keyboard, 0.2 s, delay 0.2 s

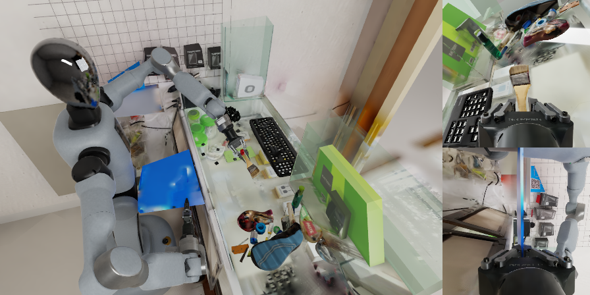R -151 957 637, -14 0 99, -1 -100 0, 4. L 127 913 837, 53 60 -60, -84 48 -27, 23. Camera 983, 0 70 71, 100 0 0

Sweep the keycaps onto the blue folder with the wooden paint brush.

R> a1 f5 x4 L> a12 r9 w22 i7 e12 l10 x23
